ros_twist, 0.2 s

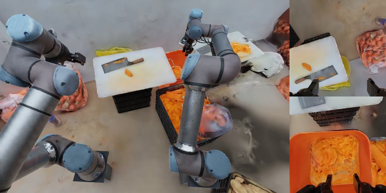R 816 -268 481, -1 0 -100, -95 -30 1, 42. L 381 365 778, 47 1 -89, 1 100 2, 88. Camera -134 13 1310, 54 2 -84, 4 -100 1

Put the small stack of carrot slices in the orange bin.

right_twist: {linear: {x: -0.123, y: 0.248, z: 0.017}, angular: {x: 0.04, y: -0.04, z: -0.54}}
right_gripper: {position: 0.042}
left_twist: {linear: {x: 0.000, y: 0.000, z: 0.000}, angular: {x: 0.00, y: 0.00, z: 0.00}}
left_gripper: {position: 0.088}
